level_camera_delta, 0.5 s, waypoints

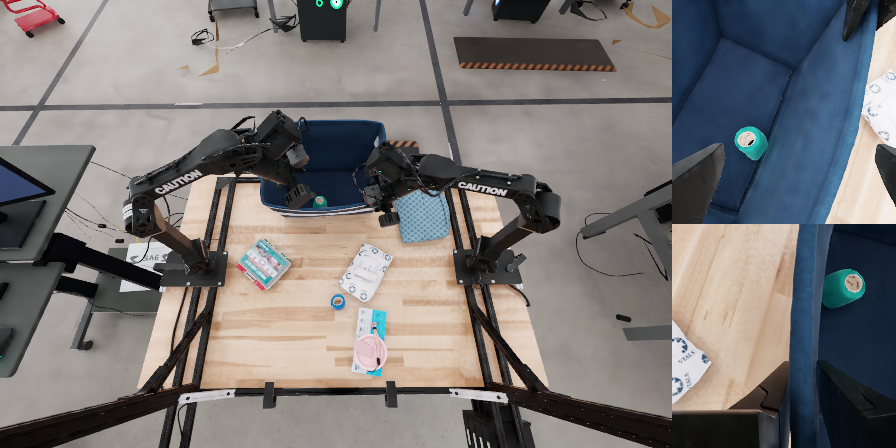R 89 709 396, -52 85 12, -26 -29 92, 12. L -84 607 404, 55 81 23, 39 0 -92, 79. Camera 928, -1 91 42, 100 1 0

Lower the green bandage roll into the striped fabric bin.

R500499505497500500488 L500500500500500500501
